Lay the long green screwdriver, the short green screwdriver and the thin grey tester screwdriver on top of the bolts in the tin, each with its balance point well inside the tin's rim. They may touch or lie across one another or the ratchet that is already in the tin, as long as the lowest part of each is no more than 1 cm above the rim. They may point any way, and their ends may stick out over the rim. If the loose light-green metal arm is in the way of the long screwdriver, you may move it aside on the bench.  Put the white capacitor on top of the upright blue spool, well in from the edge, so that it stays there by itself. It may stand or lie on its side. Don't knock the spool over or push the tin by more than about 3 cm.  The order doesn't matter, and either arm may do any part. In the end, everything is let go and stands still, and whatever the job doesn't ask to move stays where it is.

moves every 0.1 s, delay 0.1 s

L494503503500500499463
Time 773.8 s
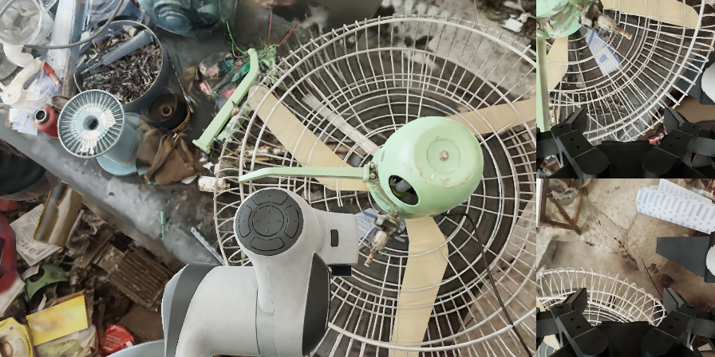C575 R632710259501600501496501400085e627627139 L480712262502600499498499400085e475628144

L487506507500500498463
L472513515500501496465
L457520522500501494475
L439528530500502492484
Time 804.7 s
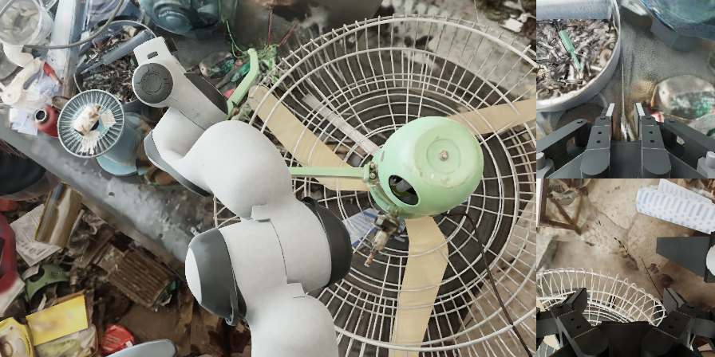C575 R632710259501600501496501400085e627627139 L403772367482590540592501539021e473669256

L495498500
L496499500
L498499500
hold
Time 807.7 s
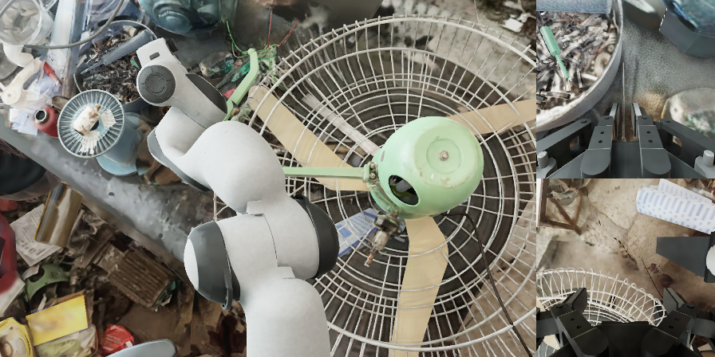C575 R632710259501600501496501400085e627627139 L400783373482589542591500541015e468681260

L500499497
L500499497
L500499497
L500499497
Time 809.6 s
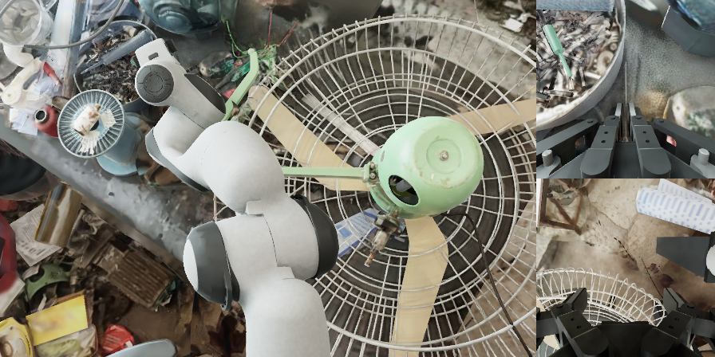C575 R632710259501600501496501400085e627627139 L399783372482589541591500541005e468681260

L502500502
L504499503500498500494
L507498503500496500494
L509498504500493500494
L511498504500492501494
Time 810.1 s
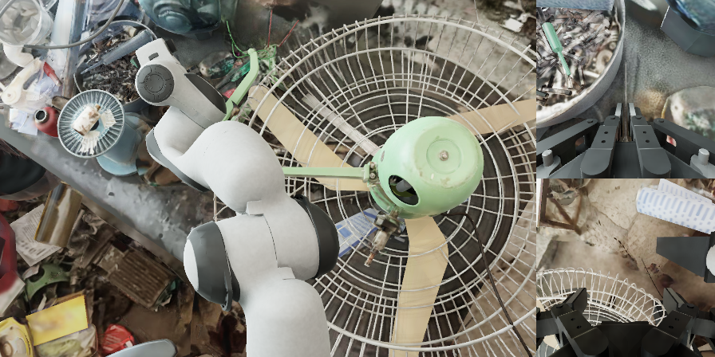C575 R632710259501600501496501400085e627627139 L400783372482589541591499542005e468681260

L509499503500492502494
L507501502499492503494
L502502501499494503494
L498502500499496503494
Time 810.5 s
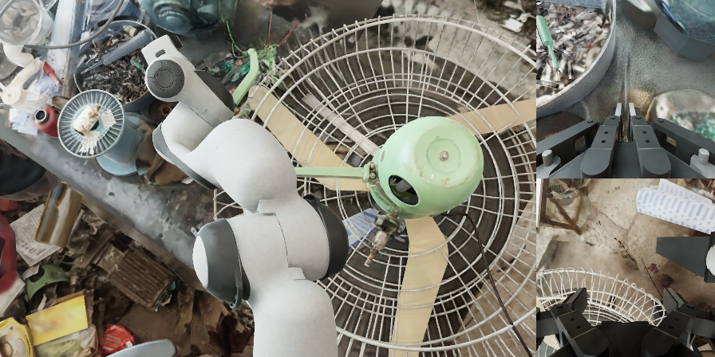C575 R632710259501600501496501400085e627627139 L404782373481589540588497548005e472680260

L495503500499498503494
L494503500499498503494
L494502501499499504494
L495502502499499503494
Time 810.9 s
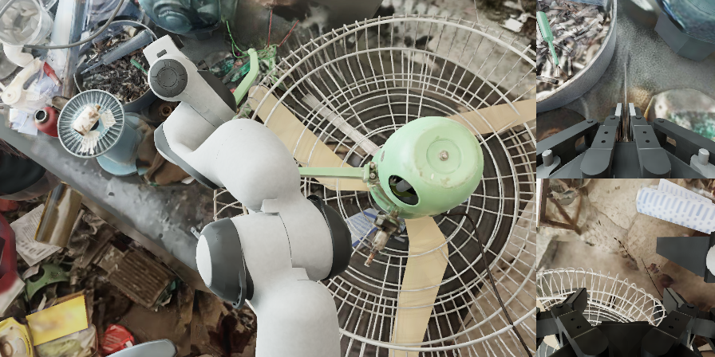C575 R632710259501600501496501400085e627627139 L405782373480590540587497550005e473680260

L496502502499499503494
L498503503
L499502503
L500502504
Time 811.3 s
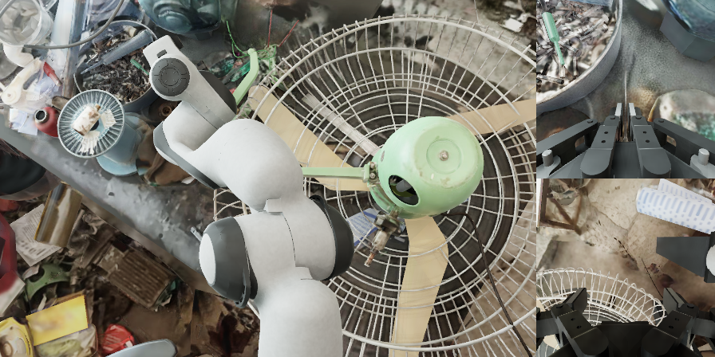C575 R632710259501600501496501400085e627627139 L404782372478590539586500551005e474681260

L499500504
L499499504
L498499502
hold
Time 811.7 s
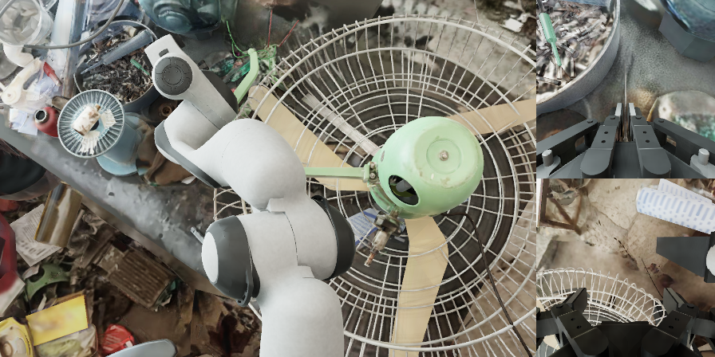C575 R632710259501600501496501400085e627627139 L404782373477589539586500551005e474682260

hold
hold
hold
hold
hold
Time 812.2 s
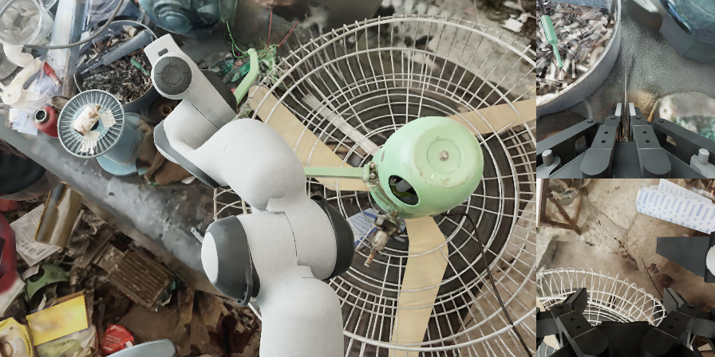C575 R632710259501600501496501400085e627627139 L403782373477589539586500551005e474682260

hold
hold
L502500501
L502500501500501500514
L502500501500501500511
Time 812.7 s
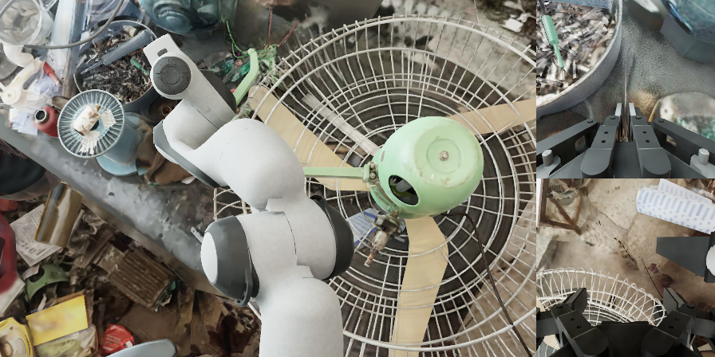C575 R632710259501600501496501400085e627627139 L403782373477589539586500551005e474682260

L501501500500501500511
hold
hold
hold
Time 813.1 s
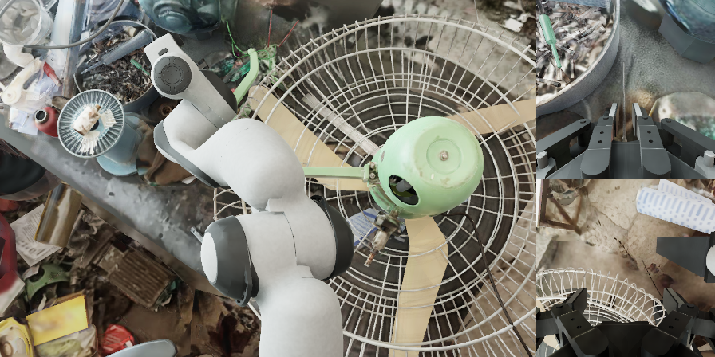C575 R632710259501600501496501400085e627627139 L404783373477589539586500551016e474682260

hold
hold
hold
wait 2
L502497498
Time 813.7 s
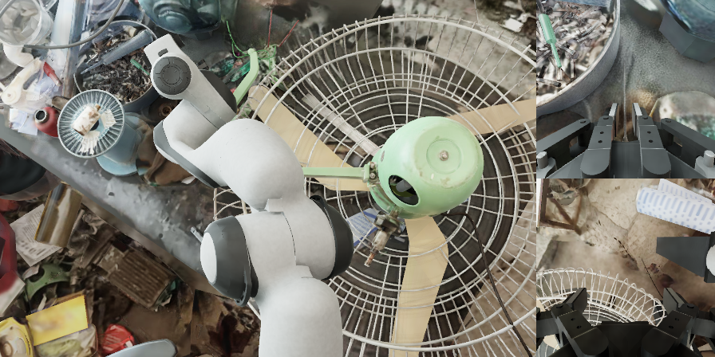C575 R632710259501600501496501400085e627627139 L403783373477589539586500550016e474682260

L503495495499500499500
L507494488498499498500
L511494482496499497500
L515494474494499496500
L519495468493499495500
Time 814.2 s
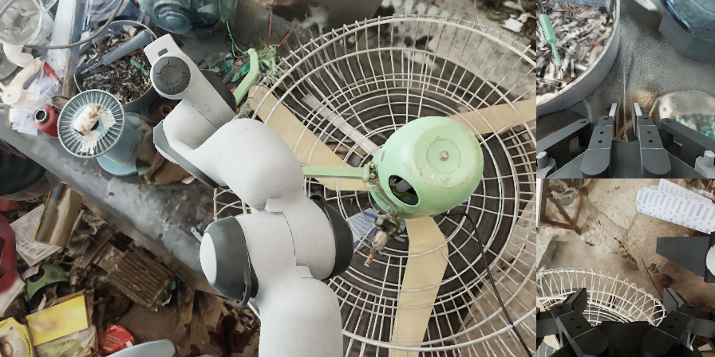C575 R632710259501600501496501400085e627627139 L404782373478590538587500550016e474682260

L519496467493499496500
L518496467493499496500
L516498471493500497500
L513499474494500497500
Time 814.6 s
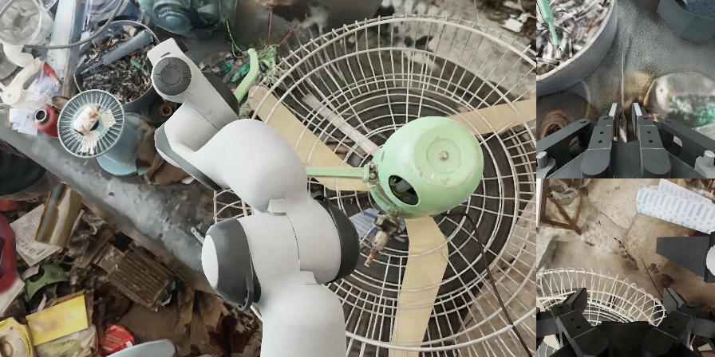C575 R632710259501600501496501400085e627627139 L408782368481592534587500550016e476677259

L510500478495499498500
L507501480496499498500
L506500483497499499500
L506499484497499499500
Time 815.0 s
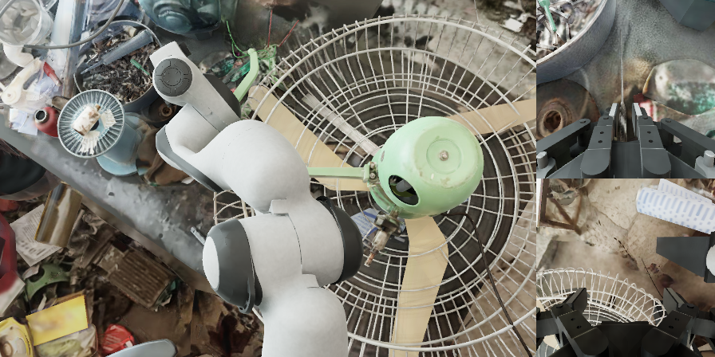C575 R632710259501600501496501400085e627627139 L409783365482593532587500550016e477675258

L506499485
L506499485
L505499486
L505499486
L505499487
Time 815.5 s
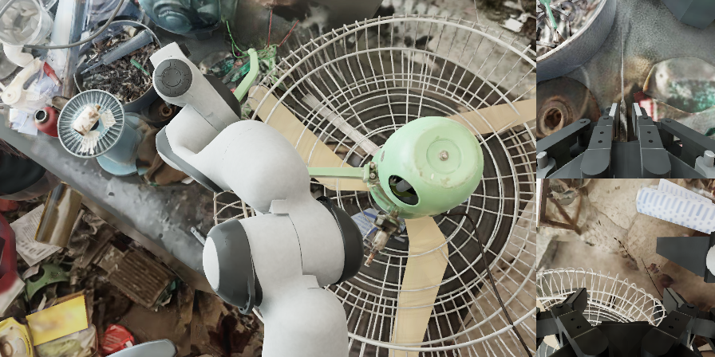C575 R632710259501600501496501400085e627627139 L410783364483593531587499550016e477674258

L503499490
L501499493
L499499497
L498499500
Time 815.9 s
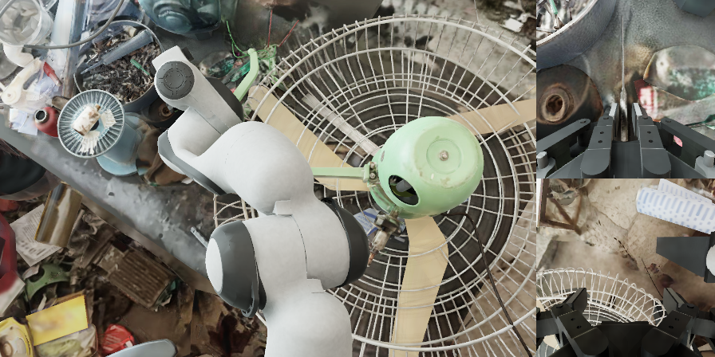C575 R632710259501600501496501400085e627627139 L411783361483594529586500550016e478672257

L498499502
L498499503
L499500504
L499500504
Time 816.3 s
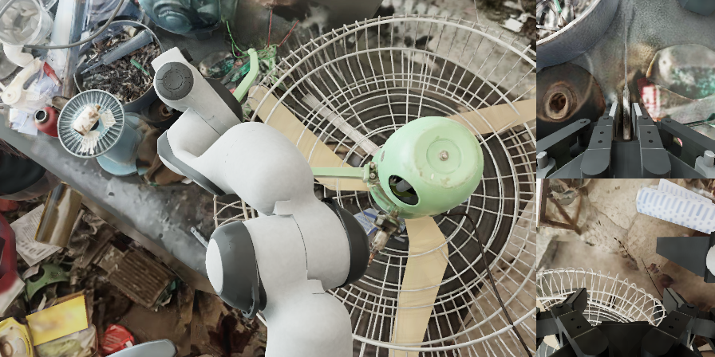C575 R632710259501600501496501400085e627627139 L411783360483594529586500551016e479672257

L499500504
L499500504
L499500504
L499500503
L499501502
L499502502
L499502501
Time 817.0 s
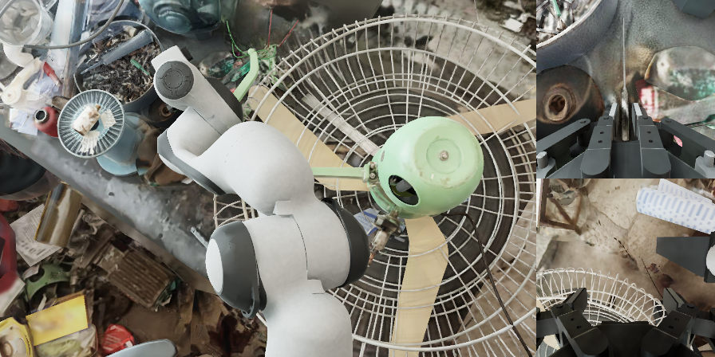C575 R632710259501600501496501400085e627627139 L411782361483594529586500550016e479672257

L499502501
L499502501500500500484
L499502501500500500484
L499502501500500500486
L499502501500500500493
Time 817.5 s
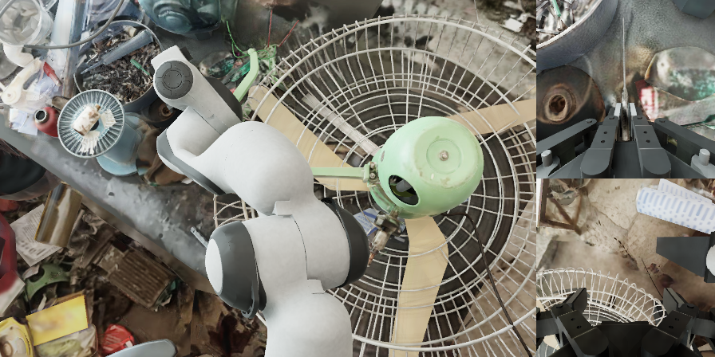C575 R632710259501600501496501400085e627627139 L411782361483594529586500550007e478672257

L499502501500500500493
L500502500500500500493
L500502500
L500502500
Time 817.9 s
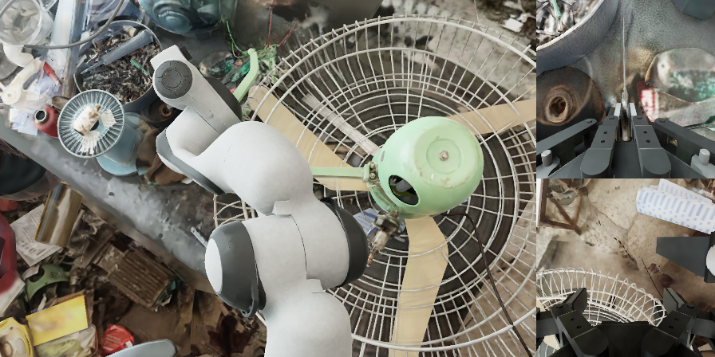C575 R632710259501600501496501400085e627627139 L410782361483594529586500550007e478672257

L500502500
L500502500
L500502500
L501502500
L501502500
L501502500
L501502500
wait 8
L501502500500500500514
L501502500500500500506
L501502500500500500506
L500499500
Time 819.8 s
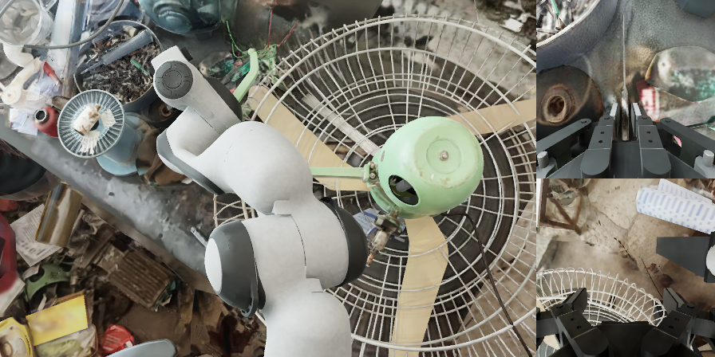C575 R632710259501600501496501400085e627627139 L411783361483594529586500550015e478673257

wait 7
L500499501499500499500
L500500501498500498500
L500500501497500498500
L500500501496500497500
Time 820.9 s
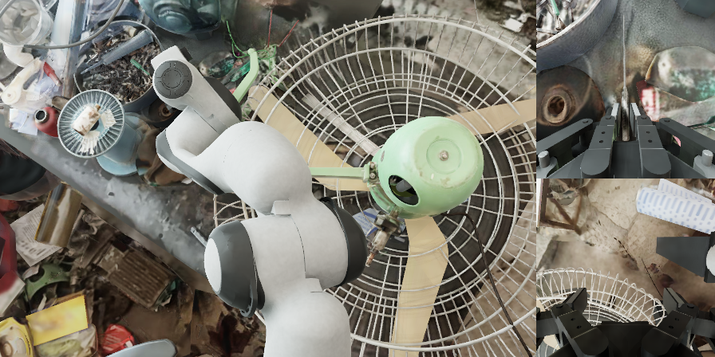C575 R632710259501600501496501400085e627627139 L410783361484594528586500550013e478673257

L500500501496499498500
L500500501497499499500
hold
hold
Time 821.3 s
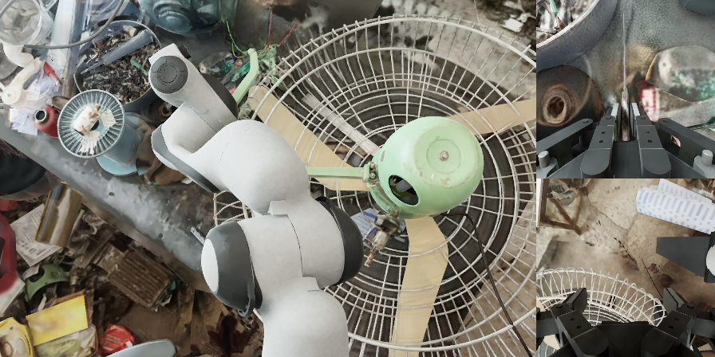C575 R632710259501600501496501400085e627627139 L410783361485595526586499550013e477673258

L500500501499500500487
L500500501499500500487
L500500501499500500489
L500500500499500500493
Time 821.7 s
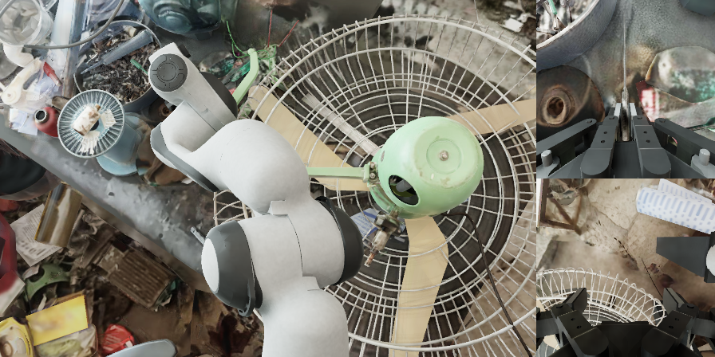C575 R632710259501600501496501400085e627627139 L410783362486596526586499551007e477674258

L500500500499500500493
L500500500500500500493
hold
hold
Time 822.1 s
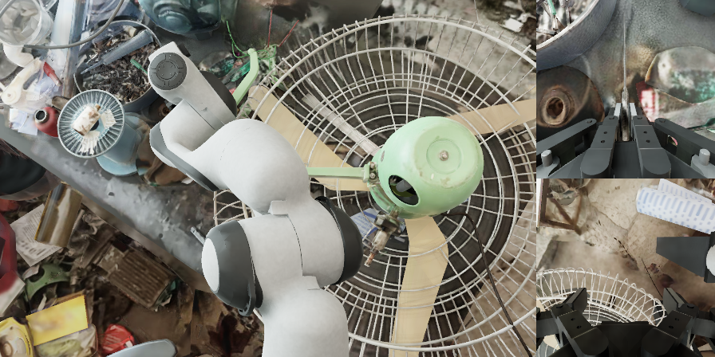C575 R632710259501600501496501400085e627627139 L410783362486596525586500551007e477674258

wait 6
L500495499
L500490498
L502479498
L504469497
L506455502504496499493
L510443505507492498493
L503443507509484497493
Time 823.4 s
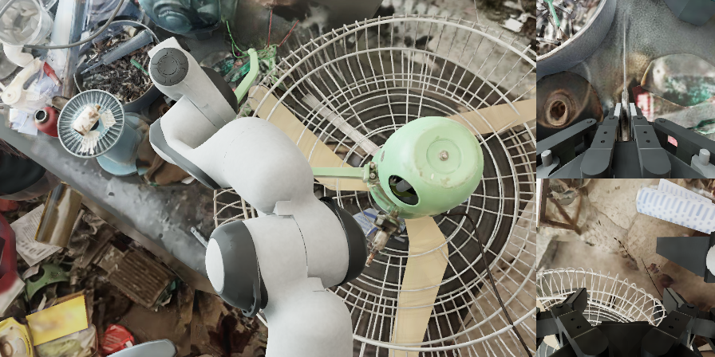C575 R632710259501600501496501400085e627627139 L411778364484595527586500552007e478673257

L495447506510478497493
L478458504510469497493
L464467503510461497493
L453475506510455498493
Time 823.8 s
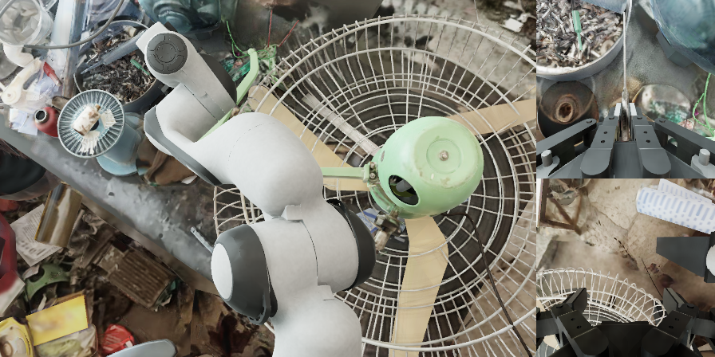C575 R632710259501600501496501400085e627627139 L409765368479593531572493570007e481669256

L446481511510451500493
L441487513509451501493
L438492513509452503493
L436497508508457503493
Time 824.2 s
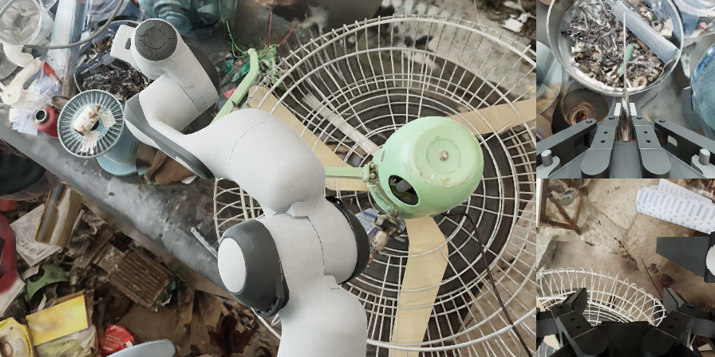C575 R632710259501600501496501400085e627627139 L395760369466590527531484594007e480676258

L432500502507461503493
L440508499506471502493
L450512498505480502493
L465514500503489501493
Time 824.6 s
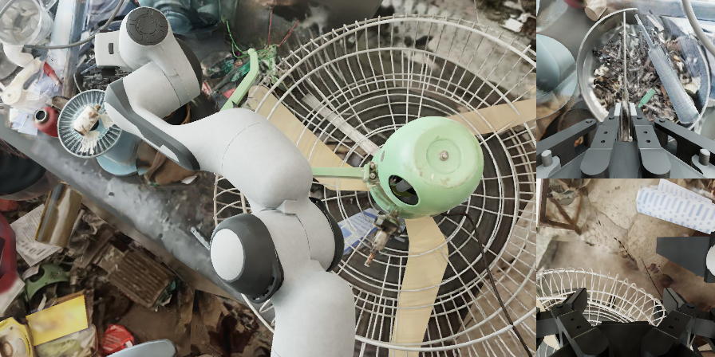C575 R632710259501600501496501400085e627627139 L380763369456588518496478598007e473688261

L477512502502494501493
L485506503501496501493
L487501503502497501493
L487496502
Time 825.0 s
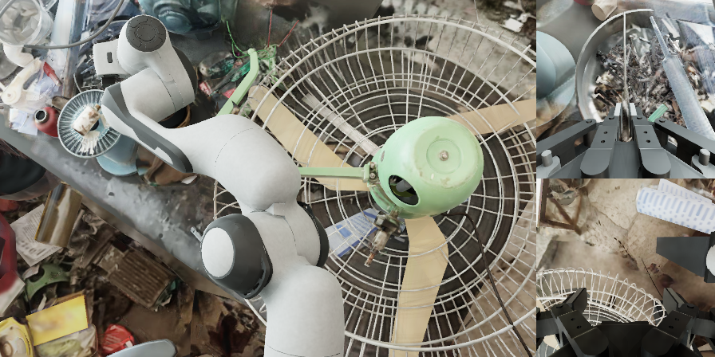C575 R632710259501600501496501400085e627627139 L376770369455588516490477597007e468695262

L486493501
L485490500
L485487500
L485486500
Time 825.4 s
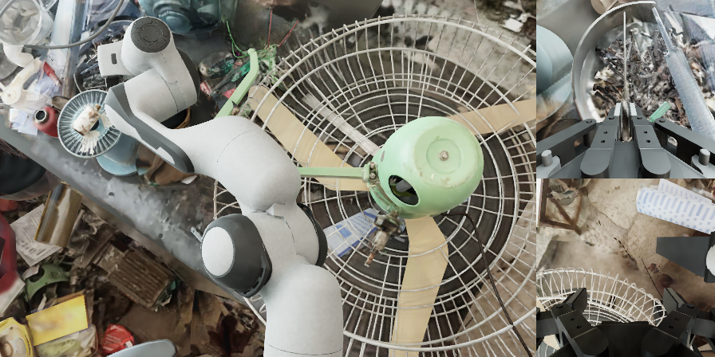C575 R632710259501600501496501400085e627627139 L376773370454588515490477597007e467697262

L485486499
L485486499
L485486499
L487487499
L491490500
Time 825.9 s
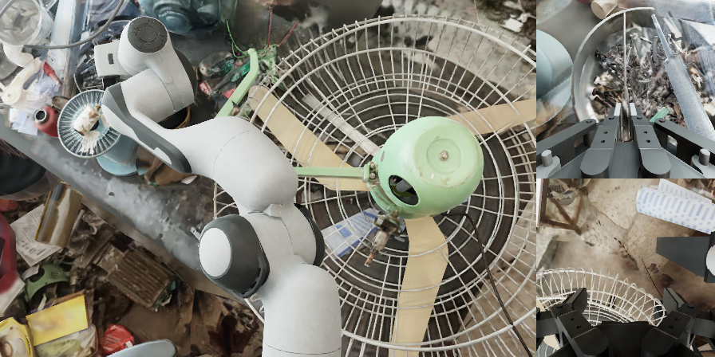C575 R632710259501600501496501400085e627627139 L374772370454587516489477597007e466697262

L497493500
L502496501
L504499500
L504501500
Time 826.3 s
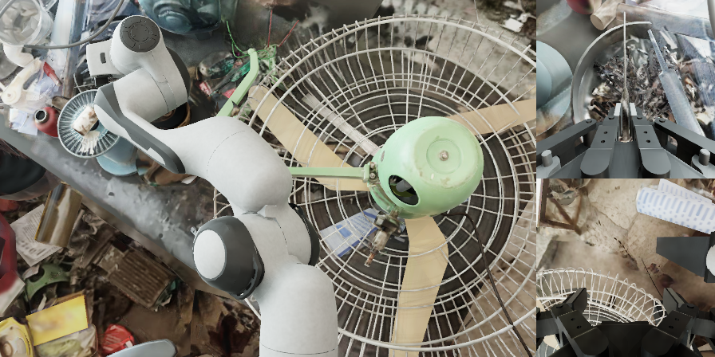C575 R632710259501600501496501400085e627627139 L372769370453587517488475596007e464696261

L504502499
L503502498
L503502498
L502501498
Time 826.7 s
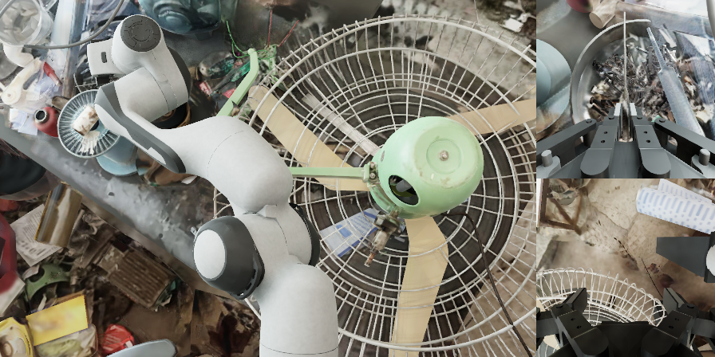C575 R632710259501600501496501400085e627627139 L372769370453587517489475596007e465696261

L501500498
L500500498
L500500497
L500500498
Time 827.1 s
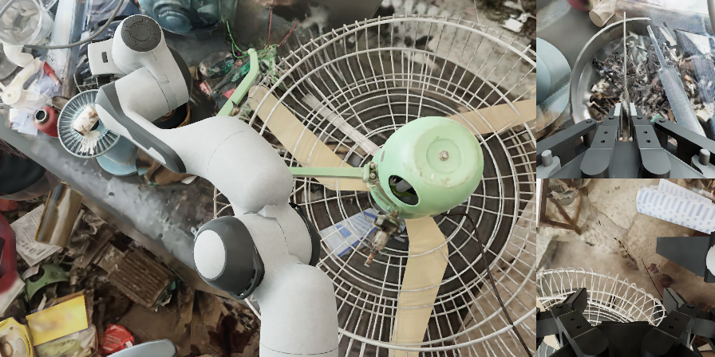C575 R632710259501600501496501400085e627627139 L373769370454587517488475596007e465696261

hold
hold
hold
hold
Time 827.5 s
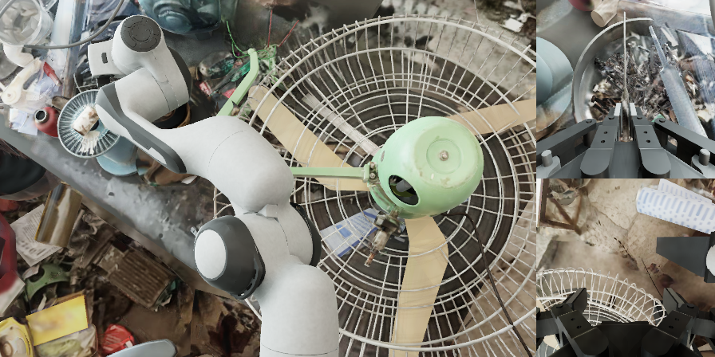C575 R632710259501600501496501400085e627627139 L373769370454587516488476596007e465696261

hold
L499500500500501500520
L499500500500501500520
L499500500500501500519
L499500500500501500511
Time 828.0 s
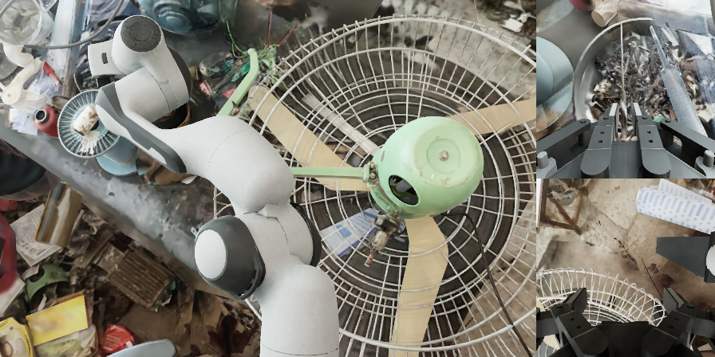C575 R632710259501600501496501400085e627627139 L373769370454587516488476596020e465696261

hold
hold
hold
hold
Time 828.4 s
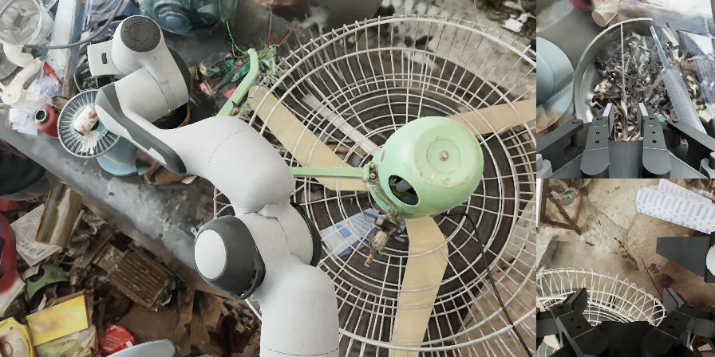C575 R632710259501600501496501400085e627627139 L373769370454587516488476596027e465695261

hold
hold
hold
hold
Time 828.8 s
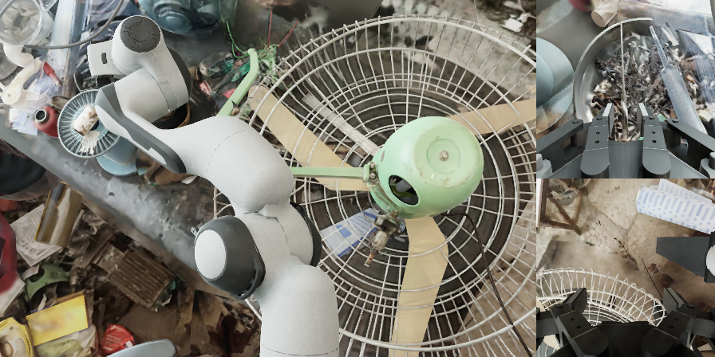C575 R632710259501600501496501400085e627627139 L373769369454587516489476596027e465695261

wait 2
L503494500
L506489499
L514480500499504500500
L521474501499508500500
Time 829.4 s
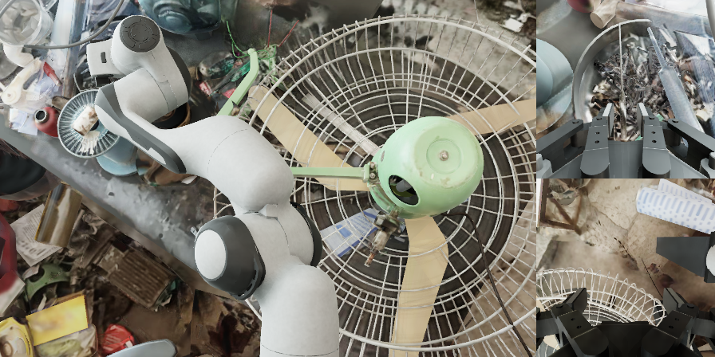C575 R632710259501600501496501400085e627627139 L373769370454587517489476596027e465695261

L530474506497519500500
L536477509497528500500
L540484510496538500500
L542489509495544500500
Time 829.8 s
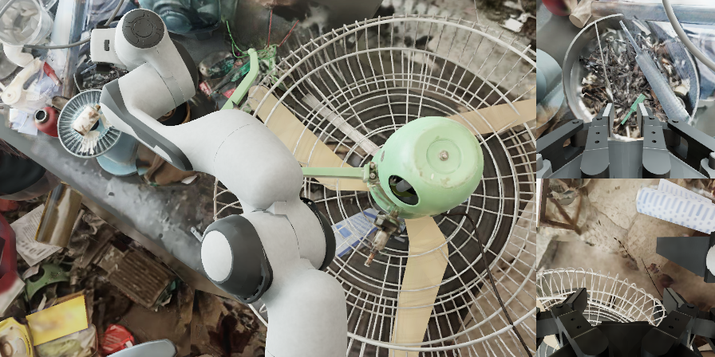C575 R632710259501600501496501400085e627627139 L381761374457587525510477597027e470687261

L542495505495547500500
L541497502495549500500
L538499497496550499500
L535501493496551499500
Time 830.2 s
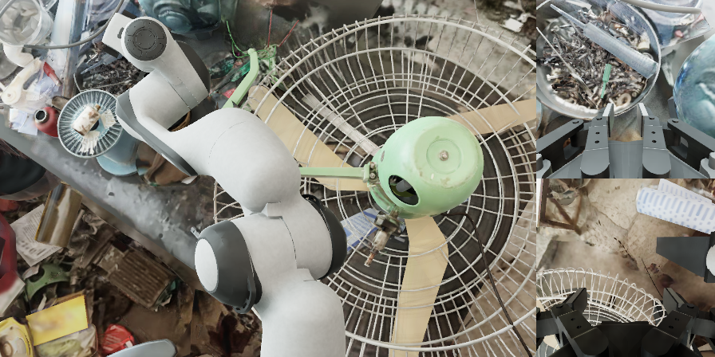C575 R632710259501600501496501400085e627627139 L392759377469588536549483585027e472678259

L532502490496551499500
L531503488496551500500
L531505487496551500500
L533508486496551500500
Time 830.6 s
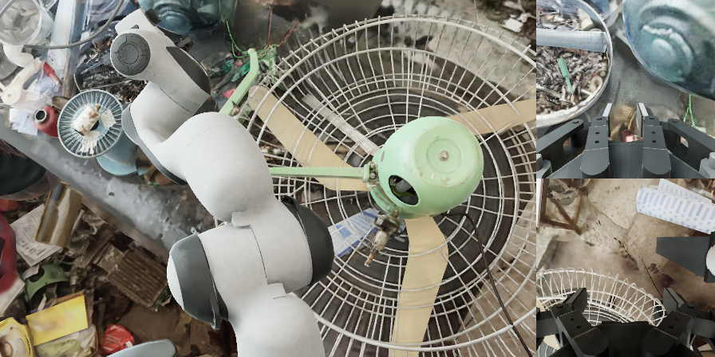C575 R632710259501600501496501400085e627627139 L405761377492590543589487543027e466668255

L533509486496551500500
L532511487496551501500
L530512488496551502500
L529512490496551502500
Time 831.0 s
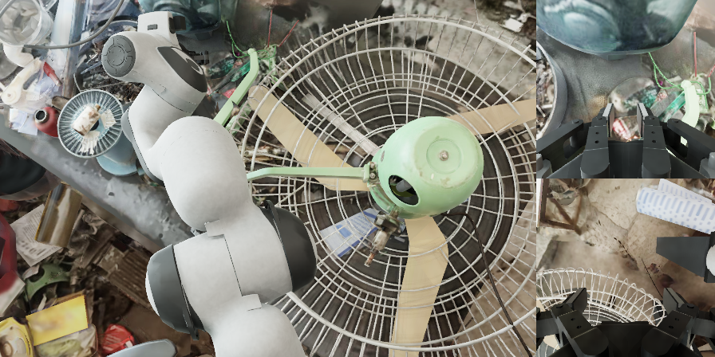C575 R632710259501600501496501400085e627627139 L417763374512591539599490491027e461665253

L525512494497548502500
L521513497497546503500
L514515500498539503500
L510517501498534502500
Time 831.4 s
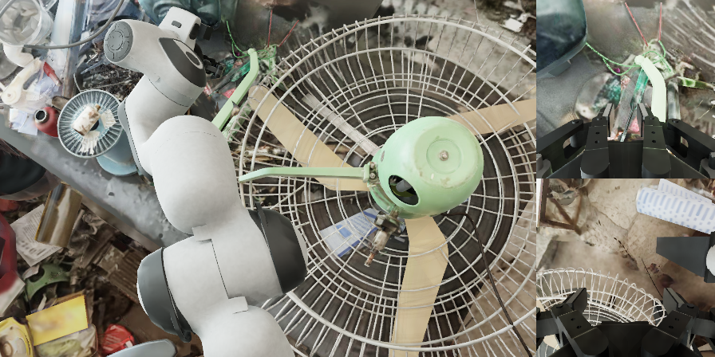C575 R632710259501600501496501400085e627627139 L429764371526593527583493445027e458666252

L504518502498525501500
L499516502498518501500
L493514502498510500500
L490512502498505500500
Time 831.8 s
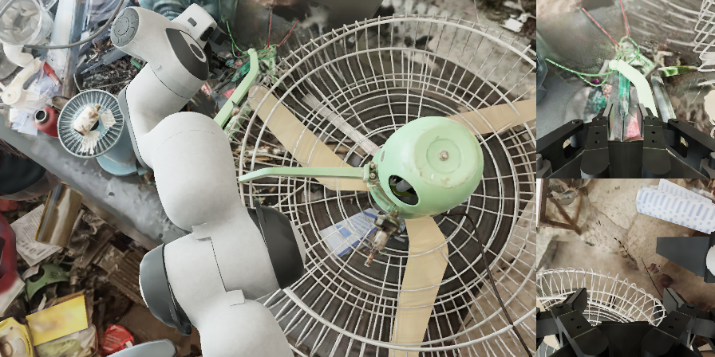C575 R632710259501600501496501400085e627627139 L434766371530593519565494424027e457670254

L488510501497502500500
L488509500
L489509500
L489509500
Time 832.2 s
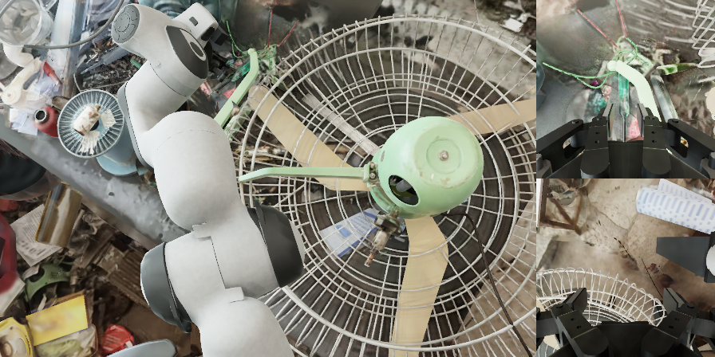C575 R632710259501600501496501400085e627627139 L434767372530594518563495422027e456671254

L490508501
L492504503
L496498505
L499494505
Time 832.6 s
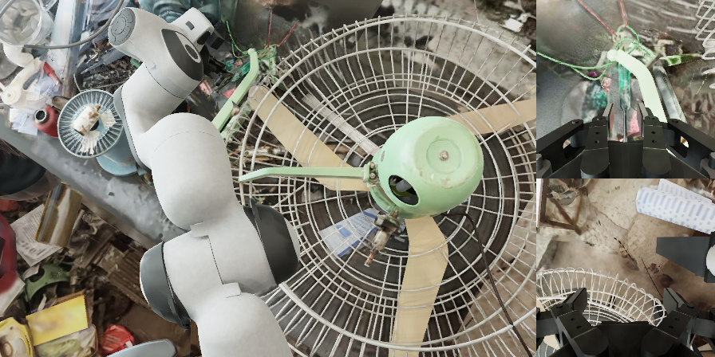C575 R632710259501600501496501400085e627627139 L431771371532594515562492422027e455675255

L501493503
L501496501
hold
L501501498
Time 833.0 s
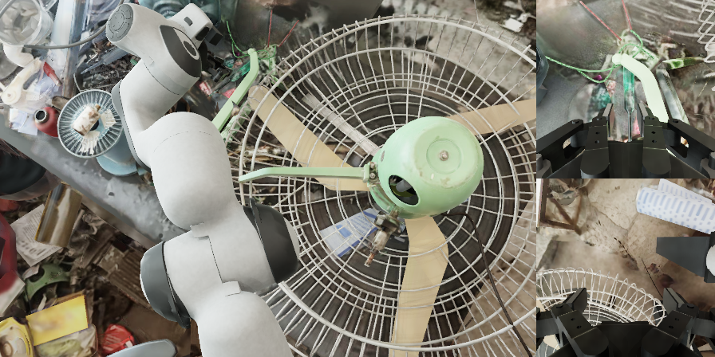C575 R632710259501600501496501400085e627627139 L431769372531594516563493422027e454676255

L501501497
L501501497
L500501497
L500501497
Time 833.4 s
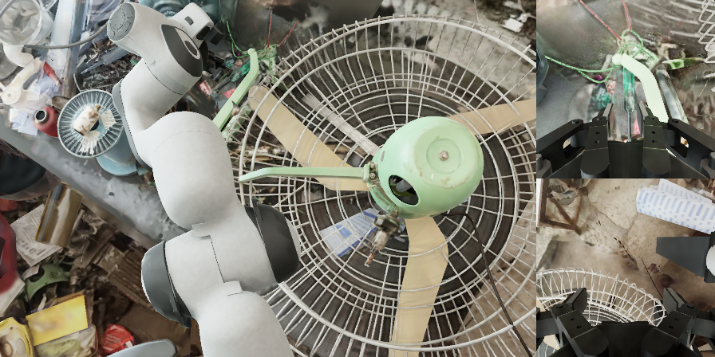C575 R632710259501600501496501400085e627627139 L431769372531594516563493423027e455676256

L500501497
L500500498
hold
hold
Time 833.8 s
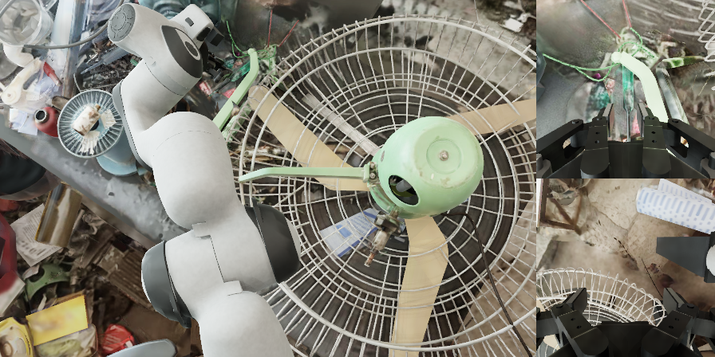C575 R632710259501600501496501400085e627627139 L431770372531594515563492423027e455676256

L501498500
L501498500
L503505501
L506511503
L509519505
L510525507
L509527509
